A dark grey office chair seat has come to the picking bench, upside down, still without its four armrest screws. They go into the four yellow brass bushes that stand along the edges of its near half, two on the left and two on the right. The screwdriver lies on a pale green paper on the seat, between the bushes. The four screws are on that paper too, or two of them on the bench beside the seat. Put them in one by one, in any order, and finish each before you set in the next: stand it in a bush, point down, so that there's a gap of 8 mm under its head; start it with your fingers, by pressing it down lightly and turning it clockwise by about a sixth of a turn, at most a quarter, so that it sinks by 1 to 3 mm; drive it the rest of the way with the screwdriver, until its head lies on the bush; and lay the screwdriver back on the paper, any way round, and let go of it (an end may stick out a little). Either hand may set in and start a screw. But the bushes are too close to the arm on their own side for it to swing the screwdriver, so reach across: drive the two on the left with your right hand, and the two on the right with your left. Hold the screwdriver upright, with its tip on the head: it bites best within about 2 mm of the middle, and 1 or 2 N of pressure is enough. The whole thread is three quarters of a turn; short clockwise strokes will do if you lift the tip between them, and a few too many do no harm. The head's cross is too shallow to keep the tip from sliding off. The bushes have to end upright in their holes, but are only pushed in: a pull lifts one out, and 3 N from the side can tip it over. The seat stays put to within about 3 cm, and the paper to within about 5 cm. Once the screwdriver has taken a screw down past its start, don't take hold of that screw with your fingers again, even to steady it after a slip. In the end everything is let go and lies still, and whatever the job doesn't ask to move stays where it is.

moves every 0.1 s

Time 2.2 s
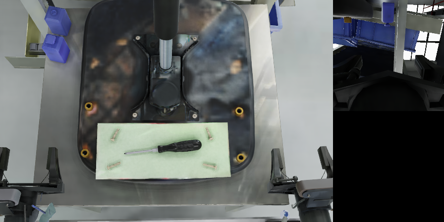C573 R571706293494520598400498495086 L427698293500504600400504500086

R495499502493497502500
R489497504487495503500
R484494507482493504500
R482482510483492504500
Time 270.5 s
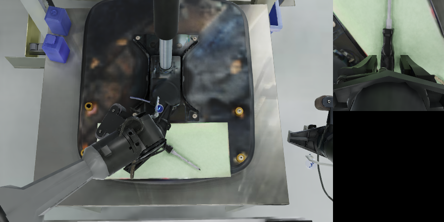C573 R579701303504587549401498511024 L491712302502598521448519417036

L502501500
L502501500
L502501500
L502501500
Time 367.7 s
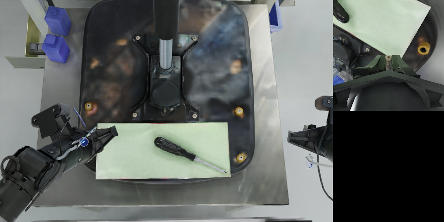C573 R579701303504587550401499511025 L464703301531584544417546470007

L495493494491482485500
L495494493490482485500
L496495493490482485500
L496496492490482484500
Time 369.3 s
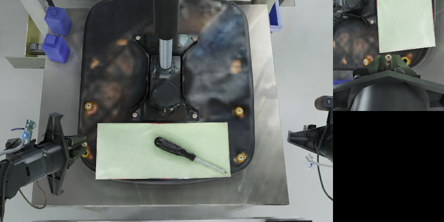C573 R579701303504587550401499511025 L454701297542579545498550414008

L503497492488483481500
L504498492489483481500
L505498492489483481500
L505498492488483480500
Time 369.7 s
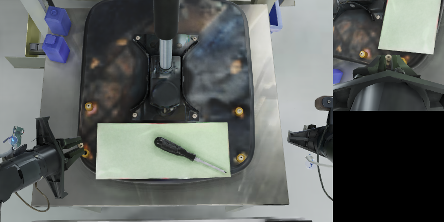C573 R579701303504587550401499511025 L453701296544576547522541412008

L506498493488483480500
L506498493488484479500
L507498494489484479500
L508499494489484478500
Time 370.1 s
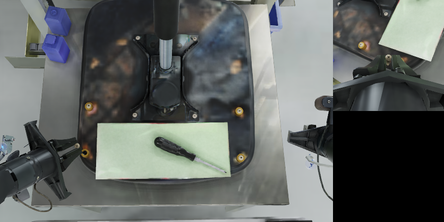C573 R579701303504587550401499511025 L451701295546574549545529415008

L508499494489484478500
L509499494488485477500
L510498495488485477500
L512500495490489480500
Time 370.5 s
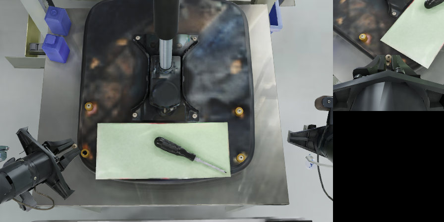C573 R579701303504587550401499511025 L450702295548571552563514423008

L513502495492493483500
L513503495494496485500
L513502496495497487500
L513499496497499489500
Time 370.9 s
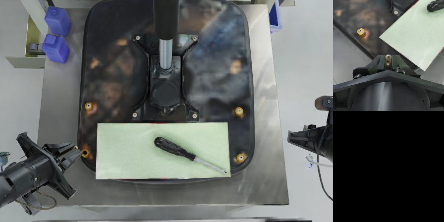C573 R579701303504587550401499511025 L450705294549570552568506427008

L513496497498500490500
L512495498499500491500
L511494498499500491500
L511494498498500491500
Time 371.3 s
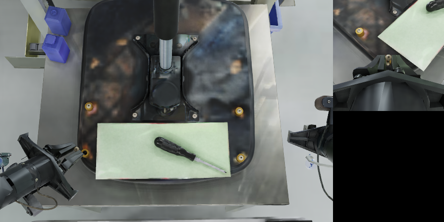C573 R579701303504587550401499511025 L450705294550569552568505427008

L512494498498500491500
L511495498498501492500
L508496498499500494500
L506498497499501496500
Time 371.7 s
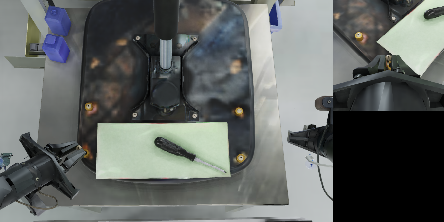C573 R579701303504587550401499511025 L452704294554566552569501428008

L503499498
L502500499
hold
hold
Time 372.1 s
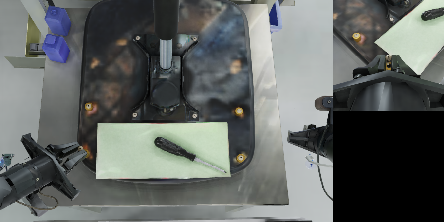C573 R579701303504587550401499511025 L453704294555566552569500427008

hold
L500502500
L500505500
L501506500
L500506500
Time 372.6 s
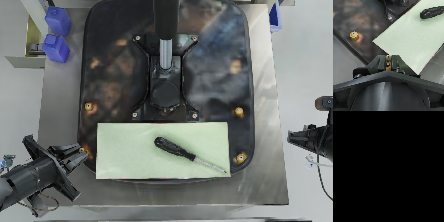C573 R579701303504587550401499511025 L453705293556566551568499427008

L500503501
L499501502
L499500503
L499500502
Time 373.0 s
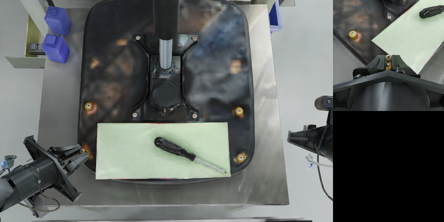C573 R579701303504587550401499511025 L454705293556566551568499427008

L499500502
L499500502
hold
hold
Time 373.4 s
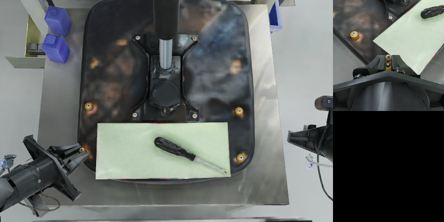C573 R579701303504587550401499511025 L453705293555566552568500427008

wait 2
L500503500
L500506500
L500507500
L500506500
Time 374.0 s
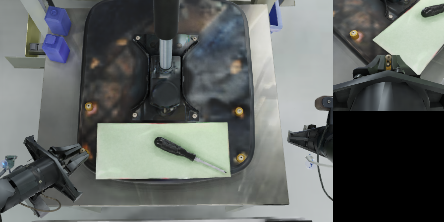C573 R579701303504587550401499511025 L453707293555565552568501427008

L500505500
L500504500
L500504500
L500503500
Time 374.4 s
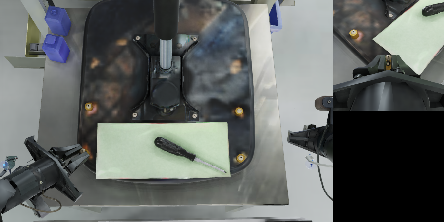C573 R579701303504587550401499511025 L453707293555565553568501427008

L500502500
L500502500
L500502500
hold
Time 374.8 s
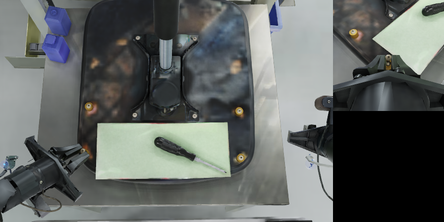C573 R579701303504587550401499511025 L453708293555565552568501427008

hold
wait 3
L500502500
L500503500
L500504500
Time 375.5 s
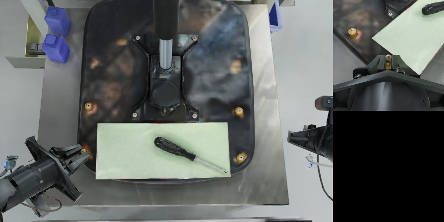C573 R579701303504587550401499511025 L453708293555566552568500427008

L500505500
L499503501500499500516
L499502501500499500516
L500501500500500500510
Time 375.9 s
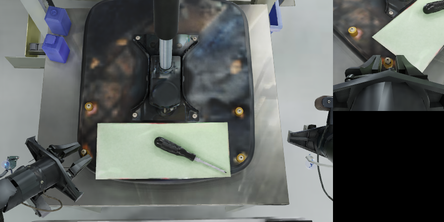C573 R579701303504587550401499511025 L453709293555566552568500427022

hold
hold
hold
L500488501500499499500
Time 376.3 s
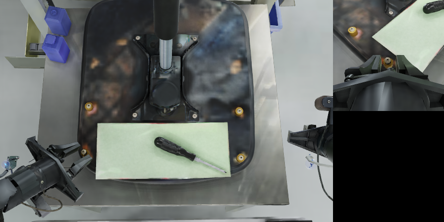C573 R579701303504587550401499511025 L453709293555566552569500427023

L499476502500498499500
L499469502502502503500
L500468498504508508500
L502476495505513512500
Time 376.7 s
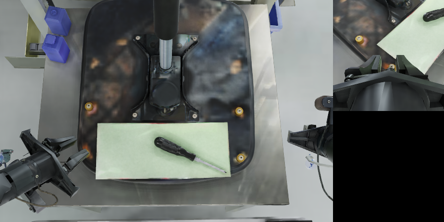C573 R579701303504587550401499511025 L453701295554567551566504425023

L502483494506516515500
L501488495507517516500
L500491496507517516500
L500493497508518516500
